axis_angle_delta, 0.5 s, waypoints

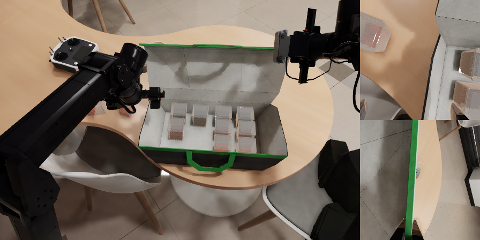R 533 -253 271, 68 44 -59, 67 -5 74, 5. L 445 155 147, 38 1 -93, 2 -100 0, 75. Camera 0 -1 704, 57 4 -82, 2 -100 -4

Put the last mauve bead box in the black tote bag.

right position: 0.0 0.0 0.0; rotation: 0.52 0.12 0.84 0.3; gripper: 0.0
left position: 3.3 14.6 -1.8; rotation: -0.01 -0.04 1.00 6.1; gripper: 7.6
